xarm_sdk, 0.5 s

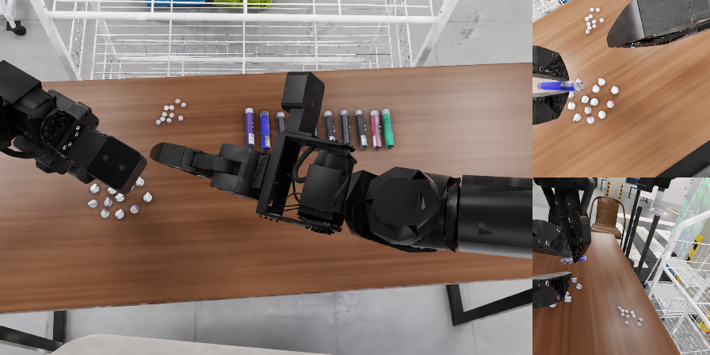R 445 74 161, 39 77 -50, 4 -55 -83, 19. L 454 165 121, 11 -13 -99, -82 55 -16, 13. Camera 145 -10 901, 34 -6 -94, -6 -100 5
right.set_servo_cartesian([445.4, 73.6, 160.7, -120.9, -14.4, -18.5])
right.set_gripper_position(166)
left.set_servo_cartesian([453.8, 164.9, 121.0, -170.6, -2.9, -124.4])
left.set_gripper_position(109)

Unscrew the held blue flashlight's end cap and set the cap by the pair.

right.set_servo_cartesian([452.4, 89.7, 157.4, -121.0, -14.0, -18.5])
right.set_gripper_position(177)
left.set_servo_cartesian([470.2, 153.2, 125.2, -170.0, -9.8, -118.5])
left.set_gripper_position(0)
